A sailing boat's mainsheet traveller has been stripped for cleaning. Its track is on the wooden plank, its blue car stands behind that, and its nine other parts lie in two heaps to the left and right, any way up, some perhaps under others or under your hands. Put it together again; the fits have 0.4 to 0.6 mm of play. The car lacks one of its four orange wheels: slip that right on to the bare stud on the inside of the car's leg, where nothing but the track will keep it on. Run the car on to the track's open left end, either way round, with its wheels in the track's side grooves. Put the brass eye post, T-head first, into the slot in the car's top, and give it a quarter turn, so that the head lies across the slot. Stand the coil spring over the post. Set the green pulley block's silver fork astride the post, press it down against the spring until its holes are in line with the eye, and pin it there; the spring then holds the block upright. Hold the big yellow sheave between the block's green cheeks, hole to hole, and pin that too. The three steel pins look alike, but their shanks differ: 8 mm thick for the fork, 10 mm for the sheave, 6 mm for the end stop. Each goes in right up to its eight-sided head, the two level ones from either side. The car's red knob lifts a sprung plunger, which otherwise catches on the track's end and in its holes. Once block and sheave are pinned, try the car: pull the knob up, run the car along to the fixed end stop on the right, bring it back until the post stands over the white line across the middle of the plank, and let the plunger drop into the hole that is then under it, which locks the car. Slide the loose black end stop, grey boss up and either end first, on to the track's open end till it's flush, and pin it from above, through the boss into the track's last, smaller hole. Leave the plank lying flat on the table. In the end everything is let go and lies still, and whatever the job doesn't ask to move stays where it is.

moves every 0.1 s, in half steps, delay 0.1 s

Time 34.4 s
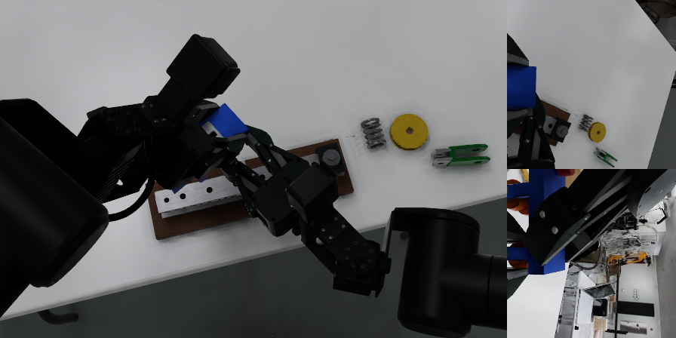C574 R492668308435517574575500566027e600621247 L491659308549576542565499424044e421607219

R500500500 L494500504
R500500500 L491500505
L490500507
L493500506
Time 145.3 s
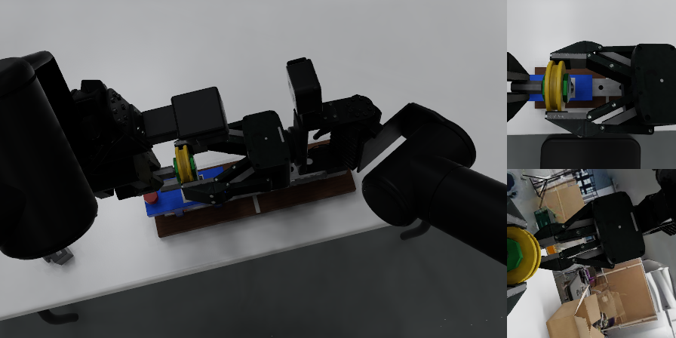C574 R476665297402500478479528594056e576618255 L469665295517598504522501402014e414579235

L512500503
L510500502
L508500502
L508500502
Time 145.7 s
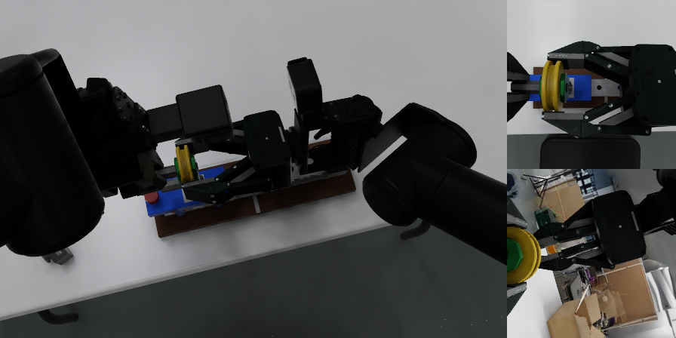C574 R476665297402501478479528594056e576618255 L469665295517598504522500403014e414579236

L508498502
L508498502
L508498502
L508500502
L506500501
L506498501
L506498501
L506498501
R500498500502498501514 L506498501501502498523
R500498500502498501514 L506498501501502498523
R498498499500500500512 L504500500500500500519
L496502498498498499506
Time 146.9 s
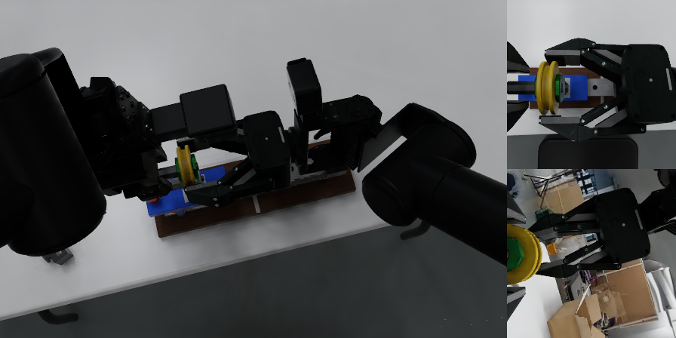C574 R476665296402501478479528594068e575618255 L471665296518598505521501402035e414579236

hold
L495504497
L496502498
hold
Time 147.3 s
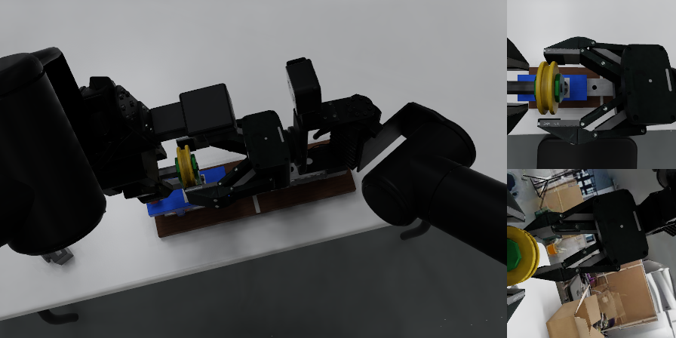C574 R476665297402501478479528594068e579618255 L470665295518598504522500402037e414578236

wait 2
R526500505 L500470500500502500500
R550500510 L500438500
R588502501505510489500 L497410505514528504500
R610500487511520481500 L497400507522552504500
R625502463518528471500 L493420501524562505500
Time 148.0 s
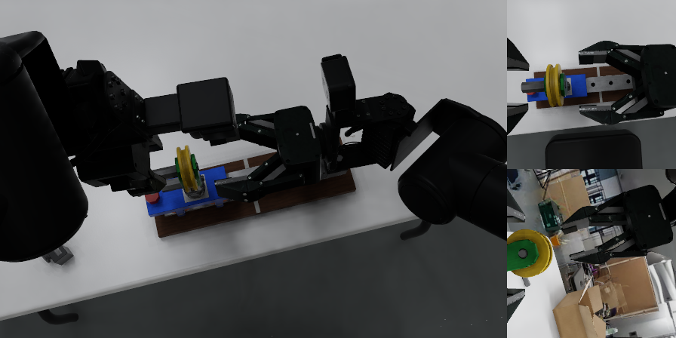C574 R492665299401509488490525596068e596616253 L471650295518598507502507400037e410571233

R619502447519534465500 L488442503528566506500
R609522440517530468500 L488468497525566507500
R600548445516528470500e594466436 L488482497525566507500
R576586456511524476500e540500442 L490492498525566507500e482500467
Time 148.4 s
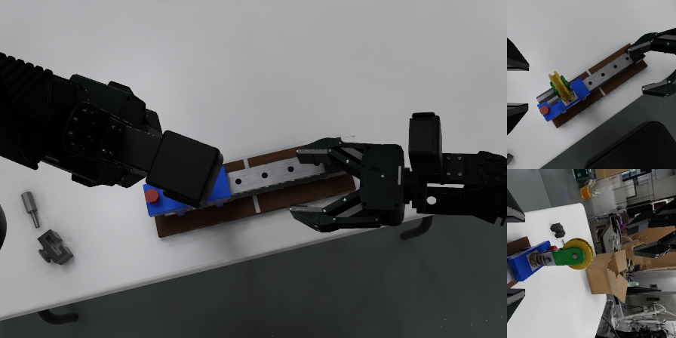C574 R515670291407533516519508598068e624609244 L470641295520596517452525416037e404564226

R555606468505518485500 L487498500523564506500e488504474
R539608478503514488500 L490504498522564504500
R531598481502510490500 L490502502524564505500
R519572487502506492500 L490500502525564507500
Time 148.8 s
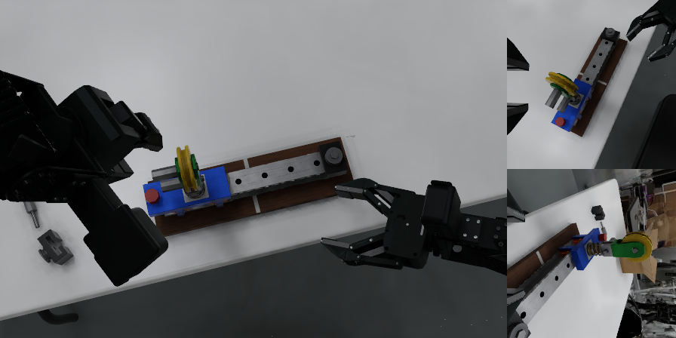C574 R525690286412540527530502595068e626612236 L468642295527594523418535455037e402563222

R513550491503504495500 L492496503526566505500
R503522497 L497496503524568505500
R500510496 L496496505523566506500
L498494504526566505500e506502511
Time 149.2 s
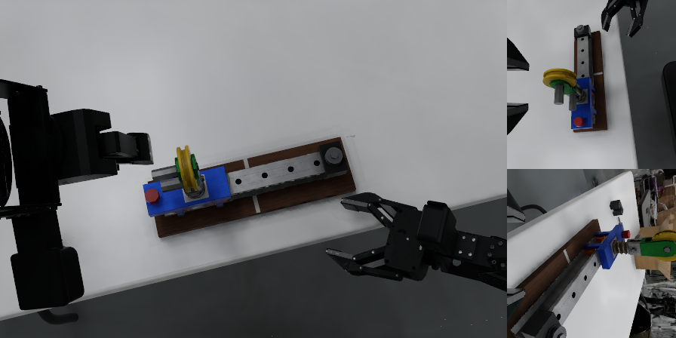C574 R527697285414542529532500595068e623615235 L467642295535590525406534507037e403561224

L501494503526568505500e504506506
L503498499524566505500
L503500497524568505500
L503524493522568504500
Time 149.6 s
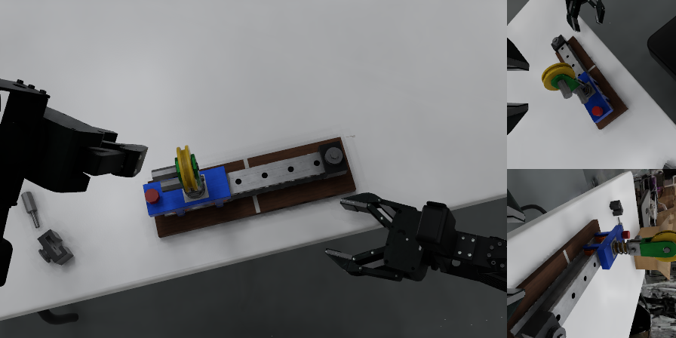C574 R526697285414542529532500595068e623615235 L466642295543587523422524558037e403562225

L501548494524568505500
L501596487520560505500
L503632484515554505500
L503640479509546504500
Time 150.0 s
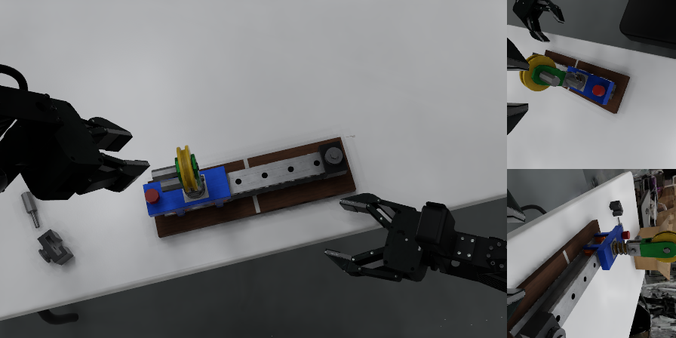C574 R526697285414542529532500595068e623615235 L465657297549585518456506590037e405567226

L502630481507538503500e527570522
L501598487505528503500e524558515
L506570487502518501500
L505534494502510501500
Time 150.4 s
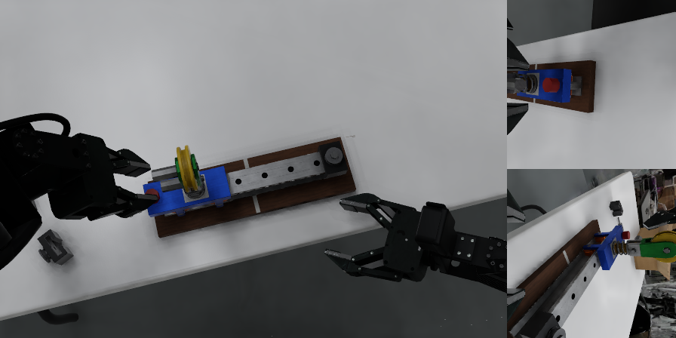C574 R526697285414542529532500595068e623615235 L465677295550586512476500597037e409576229

L505512494
L503502497
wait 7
L502510501
L502520501499498502500
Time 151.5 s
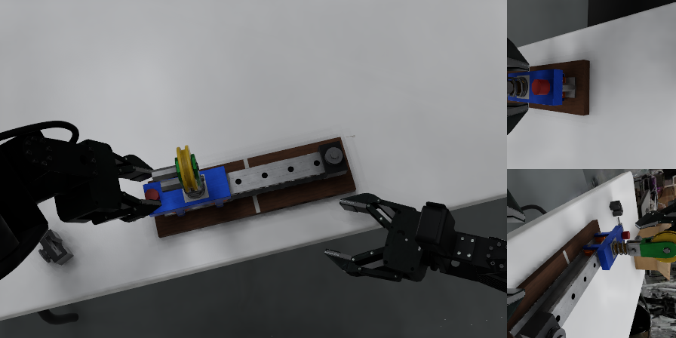C574 R526697285414542529532500595068e623615235 L466680294550586511478500597037e410579230

L503528499
L504530500499500502500
L504524500
L505518503
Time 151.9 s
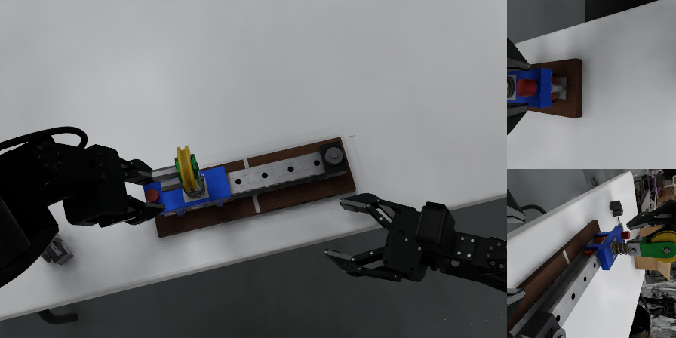C574 R526697285414542529532500595068e623615235 L467685294549586511477501597037e412581231

L501510503
L501504503
hold
hold
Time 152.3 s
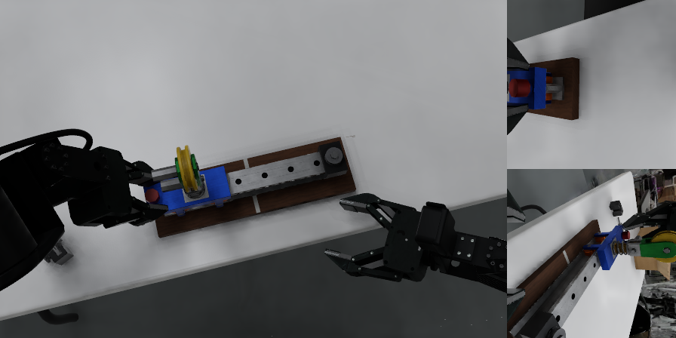C574 R526697285414542529532500595068e623615235 L467686294549586511477501597037e413582232

L499500502500498500464
L499500502500498500464
L499500502500500500477
L500500500500500500484
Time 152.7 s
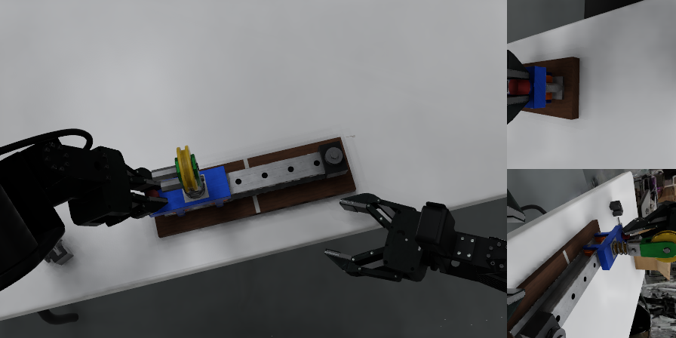C574 R526697285414542529532500595068e623615235 L467686294549586511477501597018e413582232

L500500500500500500483
L500498500500500500484
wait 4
L500494500
L500488500
L500486500
L502486501
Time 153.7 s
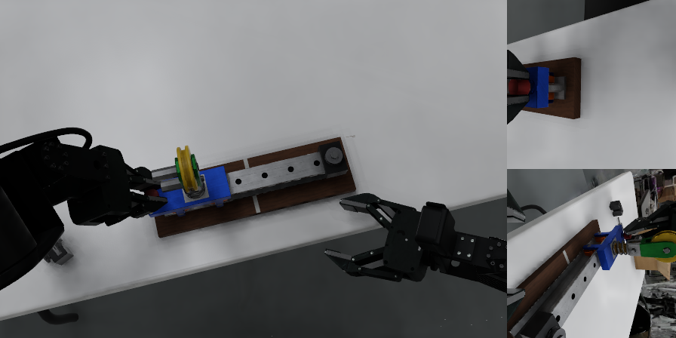C574 R526697285414542529532500595068e623615235 L467685294549586511477501597018e412581232

L502490501
L500494500
hold
hold
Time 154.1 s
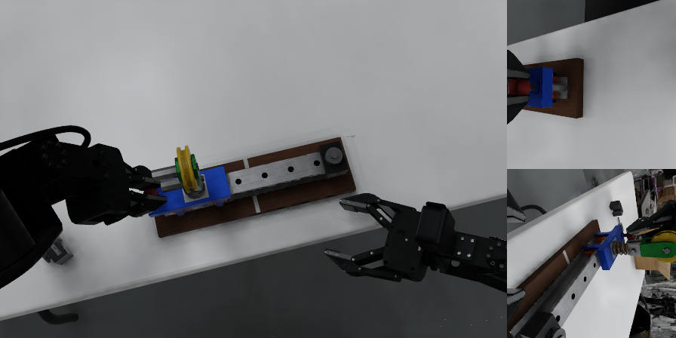C574 R526697285414542529532500595068e623615235 L467684294549586511477501597018e412581232

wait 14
L512500503
L523500506
L541502510
L556500513
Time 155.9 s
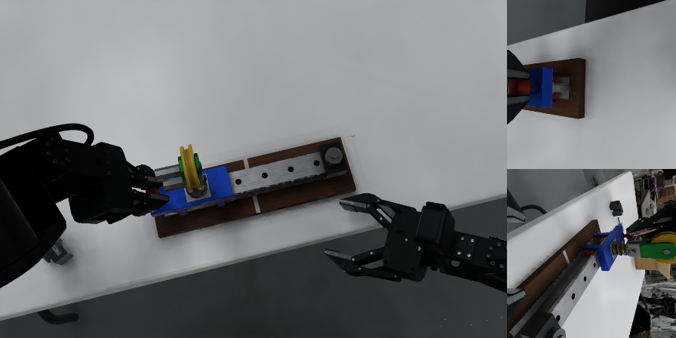C574 R526697285414542529532500595068e623615235 L469684295548587510476502597018e413581233

L566496515
L568496516
L564498514
L556502513
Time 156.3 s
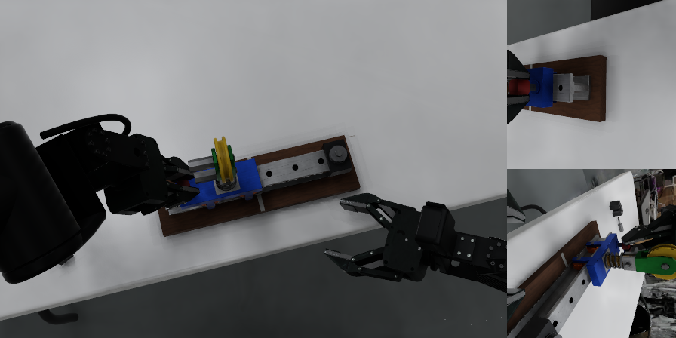C574 R526697285414542529532500595068e623615235 L480684298549587511476501597018e418583238

L558500514
L556502513
L560500513
L558500514
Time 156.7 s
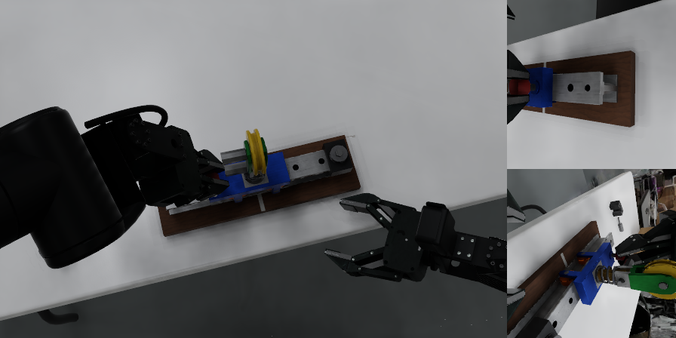C574 R526697285414542529532500595068e623615235 L490684300549586511477501597018e423584242

L552502511
L550502510
L540502508
L532500506
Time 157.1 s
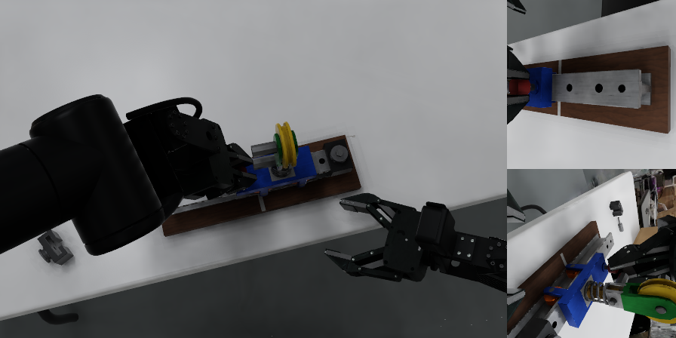C574 R526697285414542529532500595068e623615235 L498684302549587511477501597018e428586246

L519500502
L511502501
L506502501
L504502500
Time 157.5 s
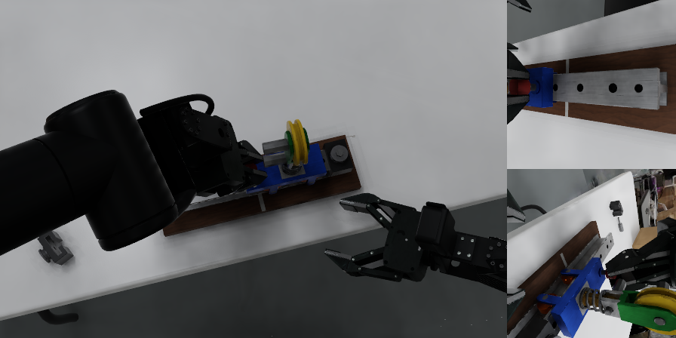C574 R526697285414542529532500595068e623615235 L500683303549586511477501597018e429586247

L504502500
L504502500
L503502499
hold
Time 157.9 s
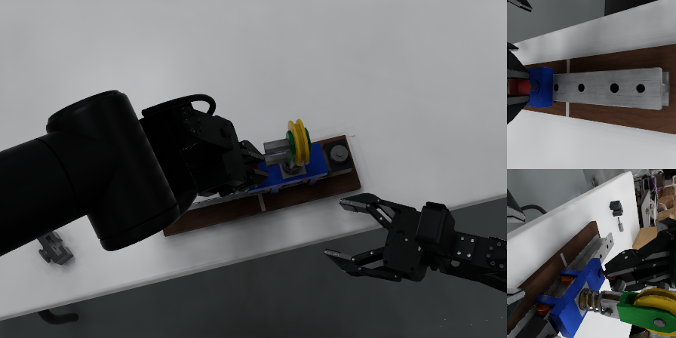C574 R526697285414542529532500595068e623615235 L501684303549586511477501597018e430586247

hold
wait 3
L491502496
L483502494
L468502492
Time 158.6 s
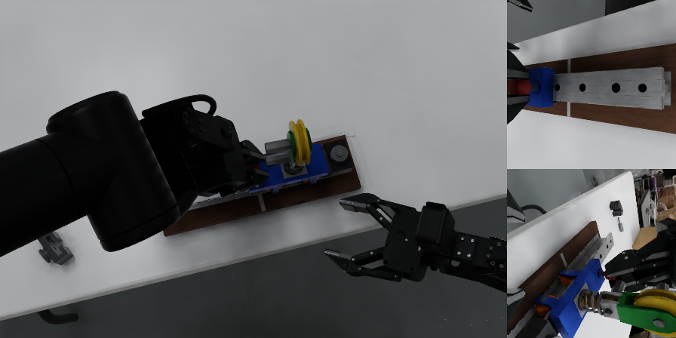C574 R526697285414542529532500595068e623615235 L500683303550586511477500597018e429586246

L456504491
L452504489
L452504489
L456502491
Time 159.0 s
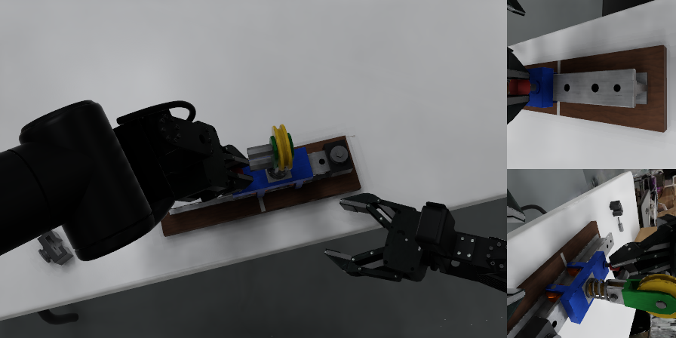C574 R526697285414542529532500595068e623615235 L494683301550586511477500597018e425585244

L459502490
L466504493
L472504494
L480504495
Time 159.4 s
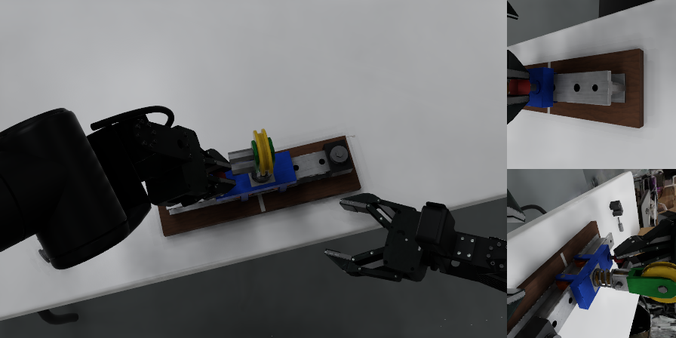C574 R526697285414542529532500595068e623615235 L489684300550586511477501597018e422584241

L486502498
L490502498
L492502498
L492502498
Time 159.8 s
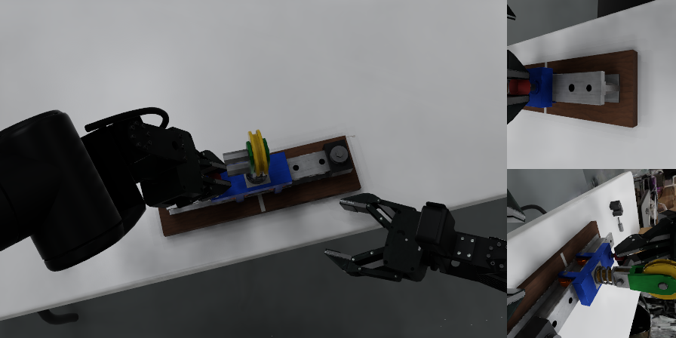C574 R526697285414542529532500595068e623615235 L488684299550586511477501597018e422584241

L492500498
L494500499
L496502500
hold
hold
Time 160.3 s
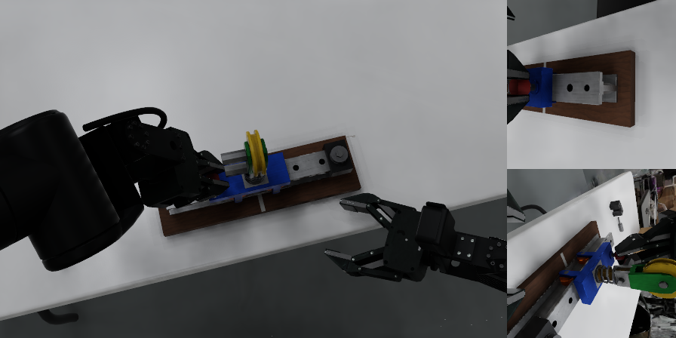C574 R526697285414542529532500595068e623615235 L487684299549586511477501597018e421584241

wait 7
L504498500
L510498502
L510504502
L508508502
L506512501
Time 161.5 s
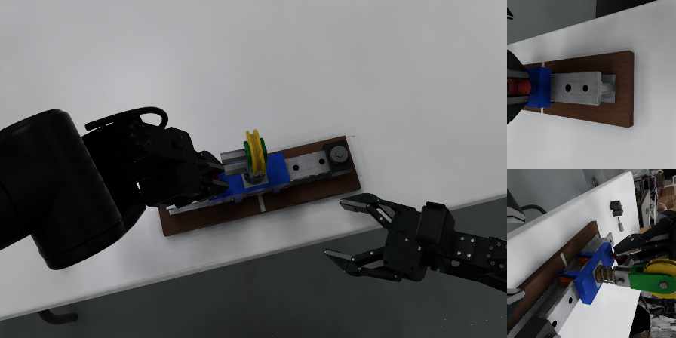C574 R526697285414542529532500595068e623615235 L488685300549586511477501597018e422585241

L503514499
L500510500
L500504500
hold
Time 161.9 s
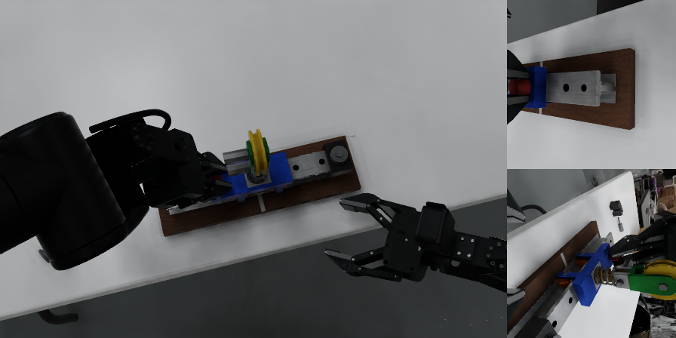C574 R526697285414542529532500595068e623615234 L488686300550586511477501597018e423585242

hold
L500496500
L500490500
L500486500
L498484499
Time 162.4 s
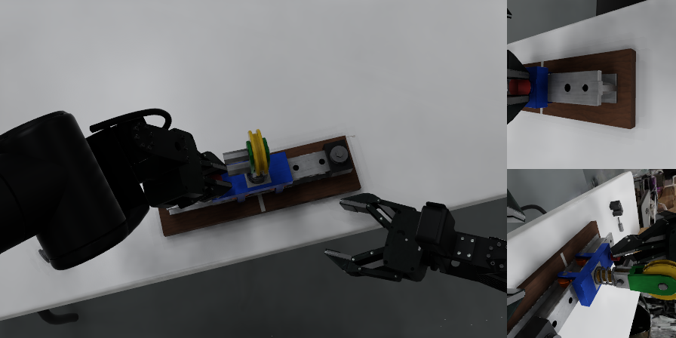C574 R526697285414542529532500595068e623615234 L488685300549586511477501597018e422585242

L500490500
L502494501
hold
hold
